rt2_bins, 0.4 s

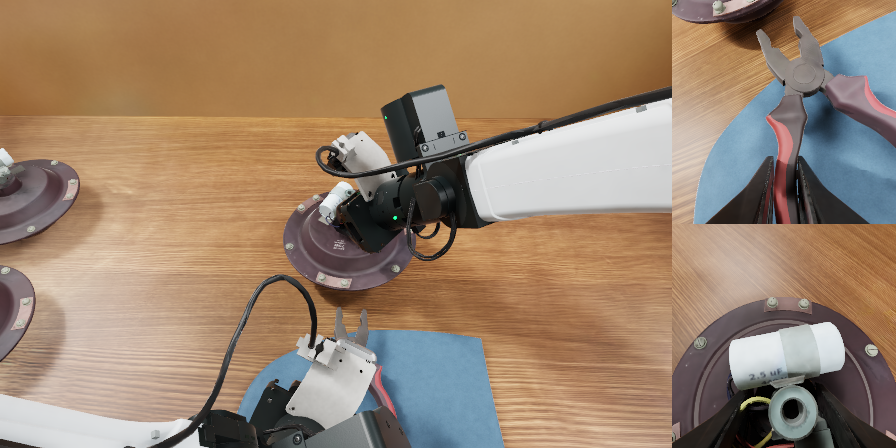R 415 -3 87, 47 51 -72, 75 -66 2, 39. L 193 29 40, 73 -9 -68, -35 -90 -25, 15. Camera 1 -1 531, 67 3 -74, 3 -100 -1

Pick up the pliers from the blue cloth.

0 128 128 128 128 128 128 171 128 127 129 128 128 128 255
